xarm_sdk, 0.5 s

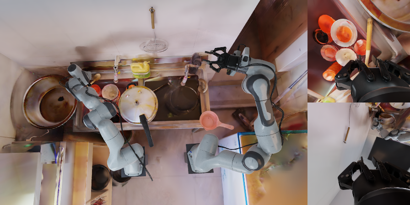R 497 -246 750, 34 94 -4, -90 32 -30, 39. L 644 646 46, -3 0 -100, 72 69 -3, 45. Camera 2 0 1794, 24 4 -97, -5 -100 -6
right.set_servo_cartesian([496.6, -245.9, 750.2, -97.6, 72.4, -27.4])
right.set_gripper_position(381)
left.set_servo_cartesian([643.7, 645.6, 45.9, -178.4, -1.2, 133.7])
left.set_gripper_position(434)

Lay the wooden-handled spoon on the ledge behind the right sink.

right.set_gripper_position(385)
left.set_servo_cartesian([651.6, 649.6, 3.2, -179.8, -0.6, 133.6])
left.set_gripper_position(438)
